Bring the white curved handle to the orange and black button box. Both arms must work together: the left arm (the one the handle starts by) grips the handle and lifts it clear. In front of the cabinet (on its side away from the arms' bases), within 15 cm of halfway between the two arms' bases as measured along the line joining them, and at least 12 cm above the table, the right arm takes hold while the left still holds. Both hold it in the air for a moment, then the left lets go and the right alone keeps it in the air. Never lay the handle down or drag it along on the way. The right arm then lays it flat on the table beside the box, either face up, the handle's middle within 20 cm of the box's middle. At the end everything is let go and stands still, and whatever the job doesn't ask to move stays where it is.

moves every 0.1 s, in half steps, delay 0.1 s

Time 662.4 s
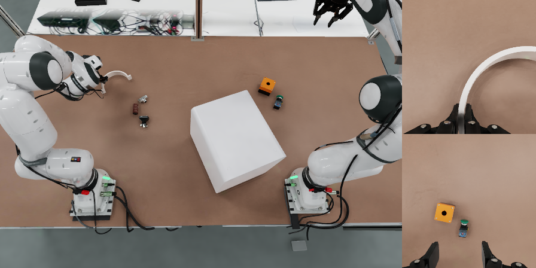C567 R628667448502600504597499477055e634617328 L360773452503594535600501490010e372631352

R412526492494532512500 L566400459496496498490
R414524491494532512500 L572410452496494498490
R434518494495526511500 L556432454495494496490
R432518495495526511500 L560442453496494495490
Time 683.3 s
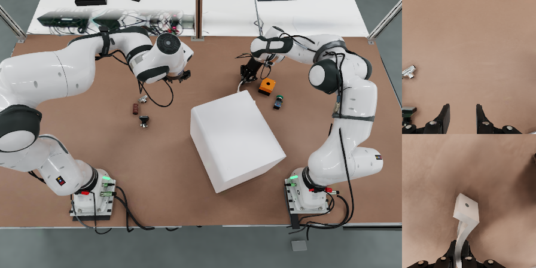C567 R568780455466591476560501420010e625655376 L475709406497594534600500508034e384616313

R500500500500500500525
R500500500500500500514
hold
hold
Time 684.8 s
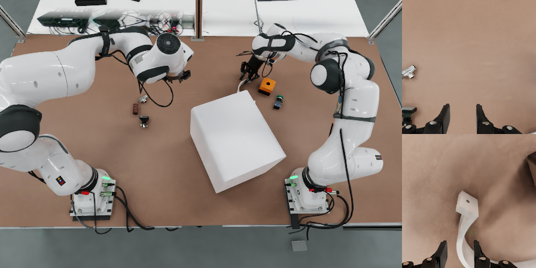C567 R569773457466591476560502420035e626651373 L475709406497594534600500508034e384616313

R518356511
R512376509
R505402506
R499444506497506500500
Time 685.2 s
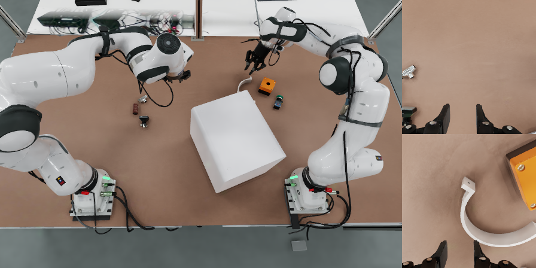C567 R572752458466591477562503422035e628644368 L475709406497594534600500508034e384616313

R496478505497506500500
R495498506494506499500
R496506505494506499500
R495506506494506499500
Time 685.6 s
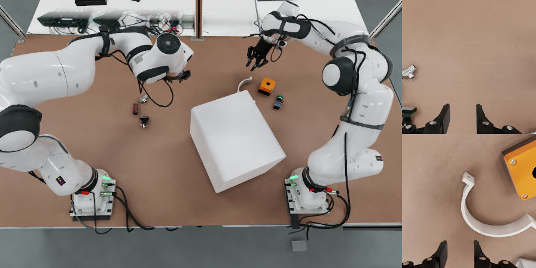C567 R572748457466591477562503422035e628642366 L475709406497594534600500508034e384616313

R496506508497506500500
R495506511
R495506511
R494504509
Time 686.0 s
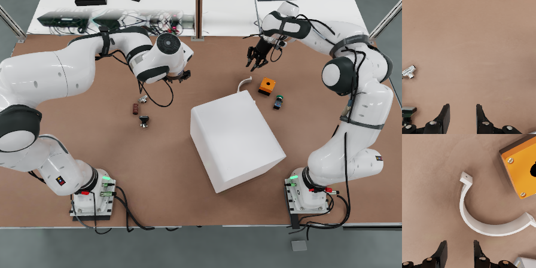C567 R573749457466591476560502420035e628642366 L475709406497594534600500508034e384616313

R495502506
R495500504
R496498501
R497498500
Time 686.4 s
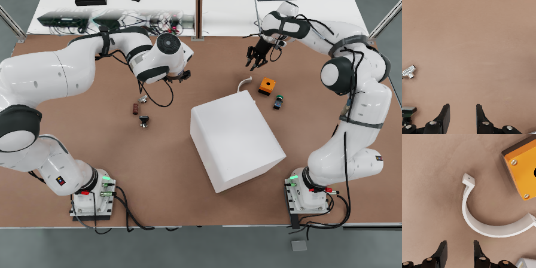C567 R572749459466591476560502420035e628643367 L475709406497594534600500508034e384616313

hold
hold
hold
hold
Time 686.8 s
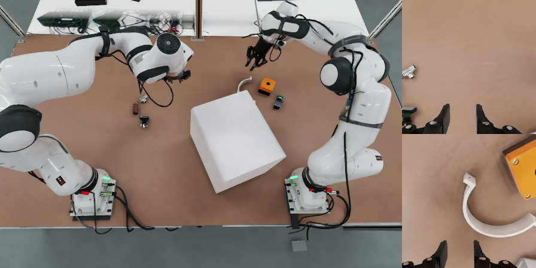C567 R572749459466591476560502420035e627643367 L475709406497594534600500508034e384616313

hold
hold
hold
hold
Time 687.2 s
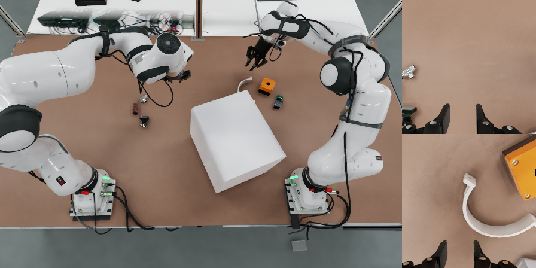C567 R572749459466591476560502420035e627643367 L475709406497594534600500508034e384616313

hold
hold
hold
hold
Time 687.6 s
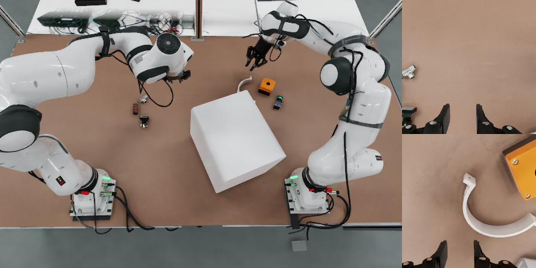C567 R572749459466591476560502420035e627643367 L475709406497594534600500508034e384616313

hold
hold
hold
hold
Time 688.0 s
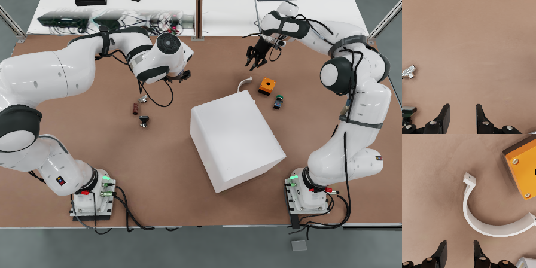C567 R572749459466591476560502420035e627643367 L475709406497594534600500508034e384616313

done
